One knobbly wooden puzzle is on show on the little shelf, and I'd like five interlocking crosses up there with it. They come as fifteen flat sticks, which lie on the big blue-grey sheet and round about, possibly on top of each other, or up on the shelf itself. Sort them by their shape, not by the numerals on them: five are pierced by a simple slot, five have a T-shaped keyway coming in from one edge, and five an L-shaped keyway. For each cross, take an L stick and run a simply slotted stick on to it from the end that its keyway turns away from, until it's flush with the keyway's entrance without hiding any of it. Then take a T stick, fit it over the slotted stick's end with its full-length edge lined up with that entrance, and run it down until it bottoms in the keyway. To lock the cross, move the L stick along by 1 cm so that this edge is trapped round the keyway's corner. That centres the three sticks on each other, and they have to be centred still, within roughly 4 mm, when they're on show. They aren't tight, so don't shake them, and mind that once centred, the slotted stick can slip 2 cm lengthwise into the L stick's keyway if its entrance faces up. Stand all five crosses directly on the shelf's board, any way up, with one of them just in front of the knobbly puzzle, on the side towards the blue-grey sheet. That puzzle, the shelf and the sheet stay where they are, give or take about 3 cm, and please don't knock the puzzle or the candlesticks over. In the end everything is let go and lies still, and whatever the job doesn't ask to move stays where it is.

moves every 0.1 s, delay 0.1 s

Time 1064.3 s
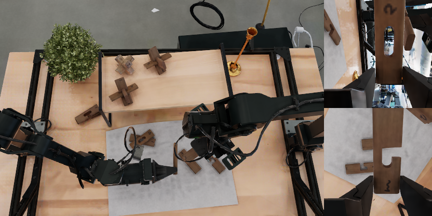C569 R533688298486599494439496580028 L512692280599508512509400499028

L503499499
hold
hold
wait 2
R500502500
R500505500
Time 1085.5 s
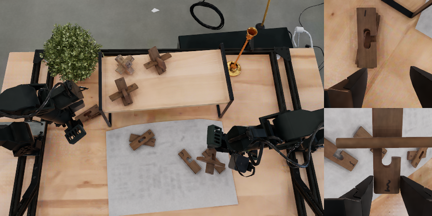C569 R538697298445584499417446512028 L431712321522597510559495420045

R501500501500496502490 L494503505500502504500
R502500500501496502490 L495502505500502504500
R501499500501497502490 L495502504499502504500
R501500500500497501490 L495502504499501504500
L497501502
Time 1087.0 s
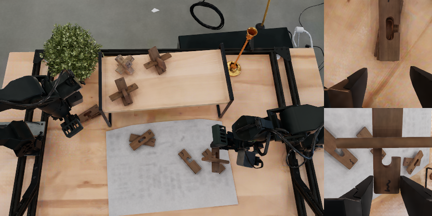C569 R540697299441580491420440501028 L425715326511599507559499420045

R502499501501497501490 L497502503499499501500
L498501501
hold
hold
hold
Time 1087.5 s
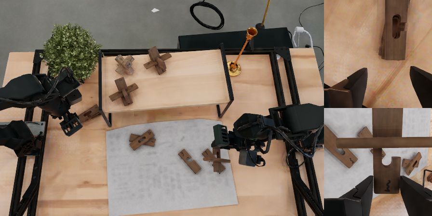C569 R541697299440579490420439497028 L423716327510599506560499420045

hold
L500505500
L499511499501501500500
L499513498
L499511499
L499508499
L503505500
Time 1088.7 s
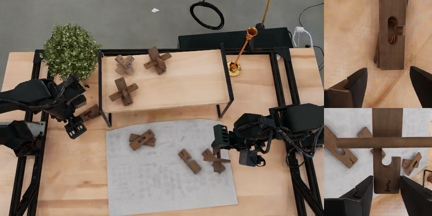C569 R541697299440579490420439497028 L426721326510599507559500419045

L505500500
L505501500
L505501500
L503500500
L501502500
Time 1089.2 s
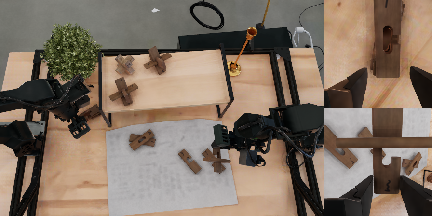C569 R541697299440579490420439497028 L428721326510599507559500419045

L500504501
L500505500
L500505500
L499506499
L499506500
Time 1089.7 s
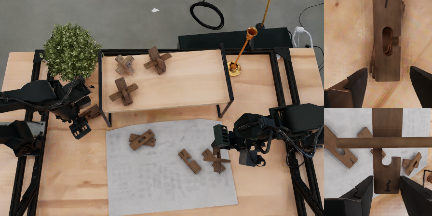C569 R541697299440579490420439497028 L429723326510599507559500419045

L500504500
L500501500500500501460
L499500500499500501460
L500500500500500500468
L500501500500500500473
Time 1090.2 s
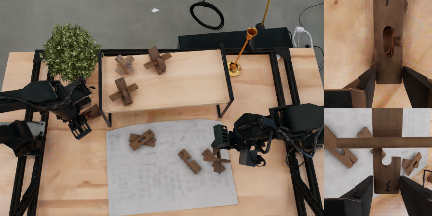C569 R541697299440579490420439497028 L428724327509599507560500420028

L500500500500500500473
L500500500500500500473
hold
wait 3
L498494500
L497488500
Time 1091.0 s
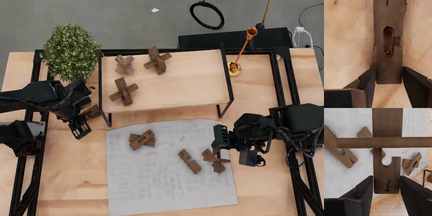C569 R541697299440579490420439497028 L428724326509599507559500419028

L492490499
L488495500
L485497500
L485497499
L491499499
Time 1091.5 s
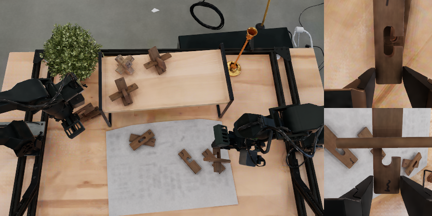C569 R541697299440579490420439497028 L423721326509599507559500420028

L498492489501507498490
L502484479502514495490
L506481478504516492490
L509481481505515489490
L511481484506514488490
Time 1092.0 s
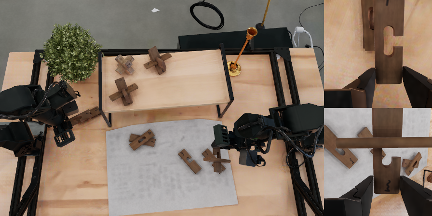C569 R541697299440579490420439497028 L423715319518598508544499410028

L511481484505514488490
L513480484505514487490
L515479485505514486490
L518478485504513487490
L520478485504513486490
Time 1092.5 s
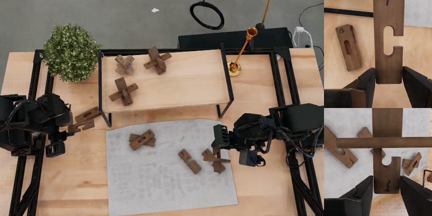C569 R541697299440579490420439497028 L430705311541591510521501402028

L523476485503512485490
L525475485503512485490
L529474484502511484490
L531474483502509482490
L524481488501506487490
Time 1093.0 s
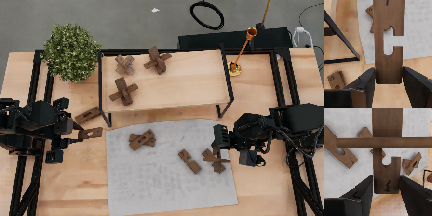C569 R541697299440579490420439497028 L443693304565576504501504400028

L516490493501503492490
L513493496500501495490
L513493494500502494490
L513492495500502494490
L512493495500502494490
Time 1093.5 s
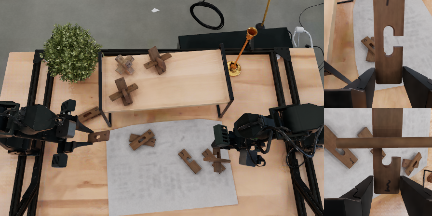C569 R541697299440579490420439497028 L452687301576565502497506400028

L509495497500501496490
L510495497500501496490
L512495496500501495490
L513494495500501494490
L513494495500501494490
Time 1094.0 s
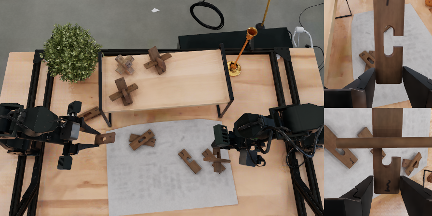C569 R541697299440579490420439497028 L458684299581558500495507400028

L513495496500501495490
L513494496499501495490
L512495496499501495490
L513496496500500495490
L514497496500500495490
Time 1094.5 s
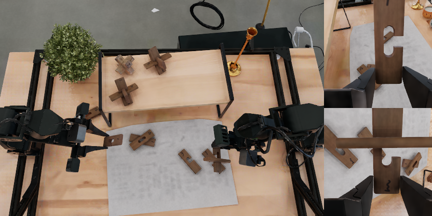C569 R541697299440579490420439497028 L464682297586551498494507400028

L514497496499500494490
L514497496499500494490
L514497496499501495490
L514496496500501495490
L514496497500500495490
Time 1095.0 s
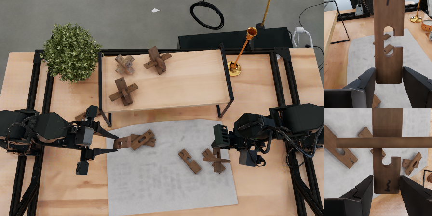C569 R541697299440579490420439497028 L471680295590543498494507400028

L509498498500500497490
L509499498499500497490
L512501497499500496490
L514500496499500495490
L514499496500499494490
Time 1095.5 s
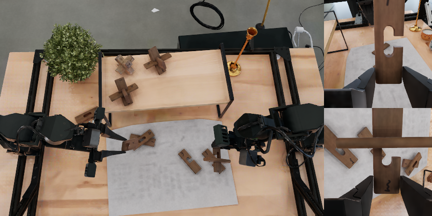C569 R541697299440579490421439497028 L477679294593536497494507400028

L514499497500499495490
L515499497499500495490
L515499497499500495490
L510499497499500496490
L510500497499500496490
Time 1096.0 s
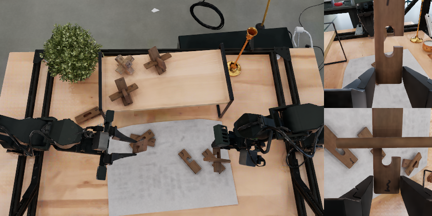C569 R541697299440579490421439497028 L484679292596527497495507400028

L512502498499500496490
L514502497499499495490
L515502497499499495490
L515502497499500495490
L515501498499500495490
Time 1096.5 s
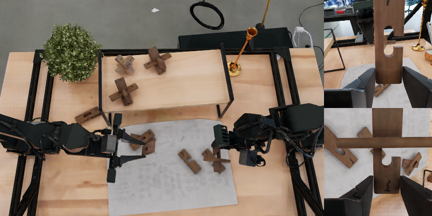C569 R541697299440579490421439497028 L491680291598520498497506400028

L514501497499500495490
L511501498500499496490
L511501498499499496490
L513503498499499495490
L514504498499500495490
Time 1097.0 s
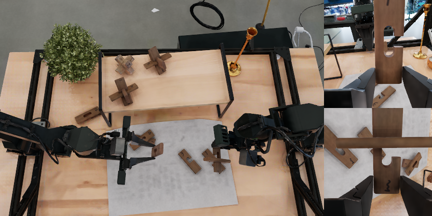C569 R541697299440579490421439497028 L497681291599513498498505400028

L514503497499500495490
L514503498499499495490
L514504498499499495490
L514504497499500495490
L511502498499500497490
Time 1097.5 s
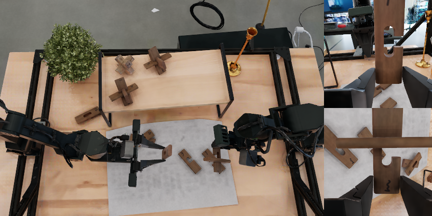C569 R541697299440579490421439497028 L504683290600504499499504400028

L511503498499499497490
L512505498499499497490
L513507498499500496490
L513506499500500496490
L513506499500499496490
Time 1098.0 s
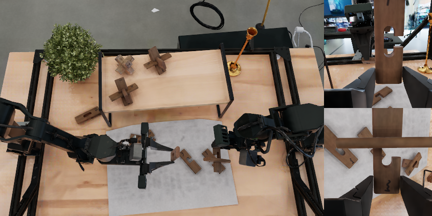C569 R541697299440579490421439497028 L510686289600499500500503400028

L513506498499499496490
L514506498499499496490
L511504499
L510506499
L510507498499500499490
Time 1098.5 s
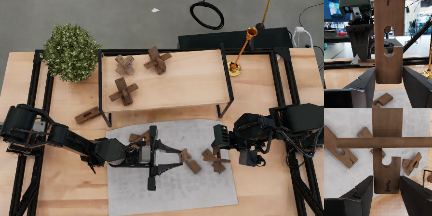C569 R541697299440579490421439497028 L517689288600493501501503400028

L510506499
L509506499500500498490
L508506499
L508505499
L507504499499499499490
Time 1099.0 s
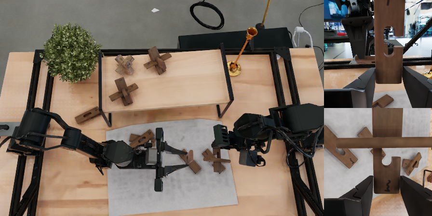C569 R541697299440579490421439497028 L521692288600491501501502400028

L506504499
L506503499
L505503499
L504502500500500499490
L503502500
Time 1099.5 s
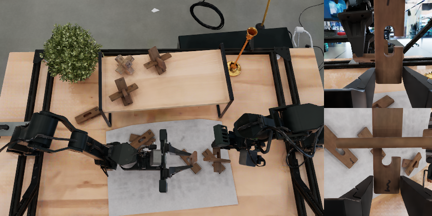C569 R541697299440579490421439497028 L524694288600490502502502400028

L503503499
L504503499
L504503499
L504503500
L504503500
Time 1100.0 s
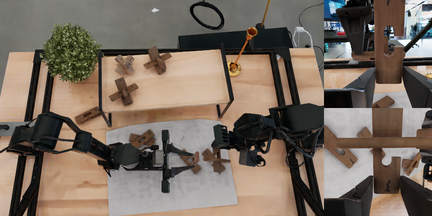C569 R541697299440579490421439497028 L526696288599490502502502400028

L504502499
L504503500
L504504500
L504504499
L502501499
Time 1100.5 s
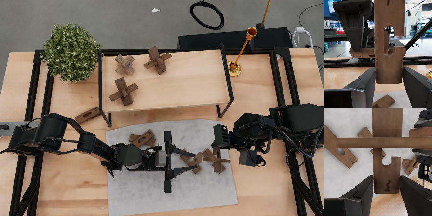C569 R541697299440579490421439497028 L527698288599490502502502400028

L501500500
hold
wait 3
R498499499
R496498499500500498490
R495498499
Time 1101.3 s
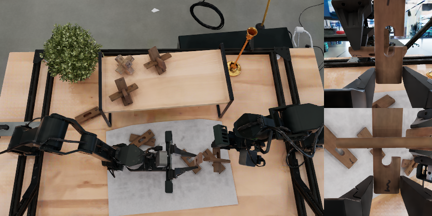C569 R540697299440579489420440497028 L528698288599490502502502400028

R496498499500499498490
R497499499
R497499499
R497500500
R497501500
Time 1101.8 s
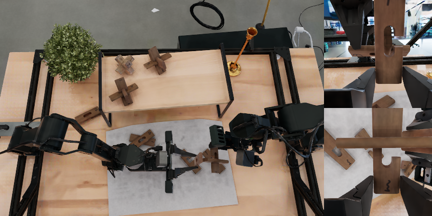C569 R539696298442581489419441497028 L528698288599490502502502400028

R497501501
R497501501
R496500500
R497498500500501493490
R499497500499501487490
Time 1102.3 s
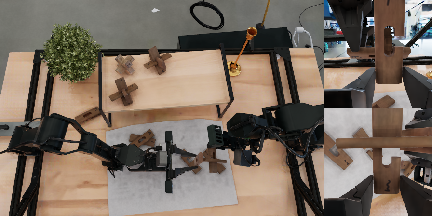C569 R537696298443581489418442497028 L528698288599490502502502400028

R500497500499500488490
R501498500500500487490
R500496500500500485490
R500497499500500488490
R499498500500500489490
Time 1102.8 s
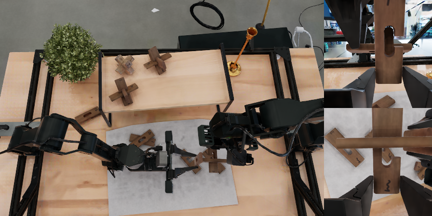C569 R538695298464593490407463497028 L528698288599490502502502400028

R499496500500501487490
R499496500500500487490
R499496500499500488490
R499496500499500488490
R499496500500500488490
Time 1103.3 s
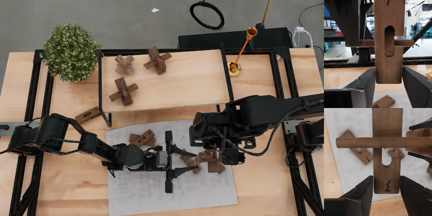C569 R537693298483598490401483497028 L528698288599490502502502400028

R499497500500500491490
R498498500500500494490
R496498500500500496490
R496498500500500496490
R497498500500500497490
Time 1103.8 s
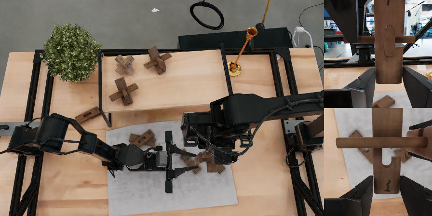C569 R536691298496599490400496497028 L528698288599490502502502400028

R496498500
R496498499
R495499499
R495499500
R495500500
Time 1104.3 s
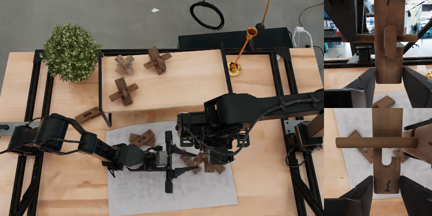C569 R534690298498600491400498497028 L528698288599489502502502400028

R497500500
hold
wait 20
L501499499
R500500499 L503501500
L505499500
